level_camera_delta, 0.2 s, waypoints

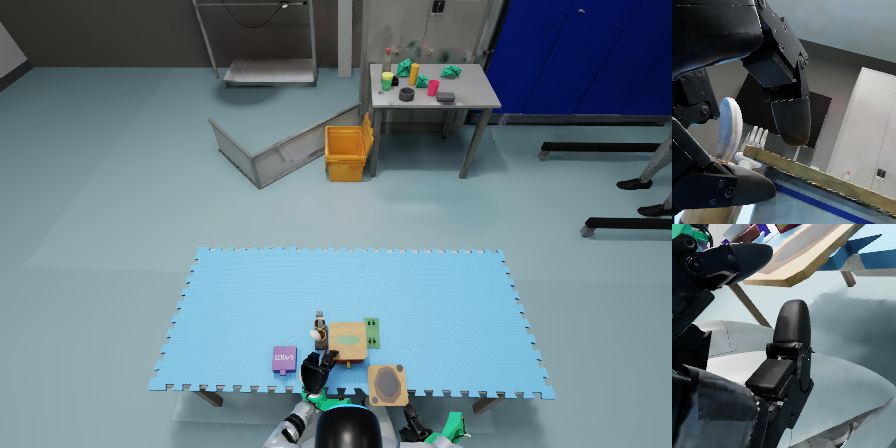R 187 1166 210, -50 -1 87, -1 100 1, 29, tips -3 64 134, -3 100 132, -43 38 56. L -36 1074 348, 41 32 85, -14 95 -28, 26, tips 10 -70 133, 9 -100 133, -38 -38 67. Camera 1182, -2 77 64, 100 3 0

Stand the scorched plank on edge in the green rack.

R494500509499500500506t500501500i500499500m500500500 L492500484500500500507t500499500i500501500
